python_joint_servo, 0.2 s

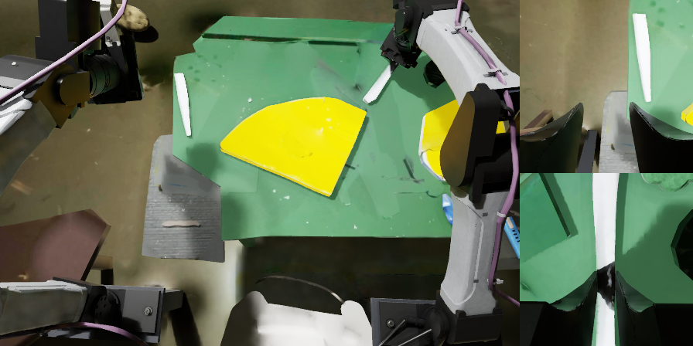R joints 8 142 120 -44 20 37, 550 -269 17, 43 -28 -86, -54 -84 0, 17. L joints -9 90 74 -37 -9 -12, 389 266 161, 61 6 -79, 10 -99 0, 44. Camera 66 -12 739, 28 5 -96, 4 -100 -4
right.servo_j([0.138, 2.484, 2.101, -0.769, 0.342, 0.644])
right.gripper.move(0.017)
left.servo_j([-0.164, 1.575, 1.287, -0.640, -0.164, -0.211])
left.gripper.move(0.044)

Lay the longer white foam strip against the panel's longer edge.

right.servo_j([0.137, 2.431, 2.070, -0.757, 0.334, 0.647])
right.gripper.move(0.010)
left.servo_j([-0.224, 1.666, 1.236, -0.492, -0.256, -0.299])
